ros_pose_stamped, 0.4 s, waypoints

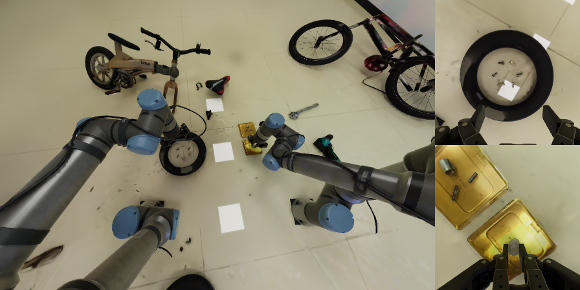R 410 -189 33, 0 0 -100, -50 -87 0, 20. L 365 276 203, 0 0 -100, 59 -80 0, 88. Camera 105 87 807, 37 -3 -93, -1 -100 3
right_pose: {position: {x: 0.4098, y: -0.1890, z: 0.0328}, orientation: {x: 0.966, y: -0.260, z: 0.000, w: 0.000}}
right_gripper: {position: 0.0197}
left_pose: {position: {x: 0.3654, y: 0.2758, z: 0.2030}, orientation: {x: -0.950, y: -0.313, z: 0.000, w: 0.000}}
left_gripper: {position: 0.0876}

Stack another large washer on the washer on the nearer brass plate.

right_pose: {position: {x: 0.4088, y: -0.1903, z: 0.0229}, orientation: {x: 0.966, y: -0.260, z: 0.000, w: 0.002}}
right_gripper: {position: 0.0034}
left_pose: {position: {x: 0.3653, y: 0.2758, z: 0.2030}, orientation: {x: -0.950, y: -0.313, z: 0.000, w: 0.001}}
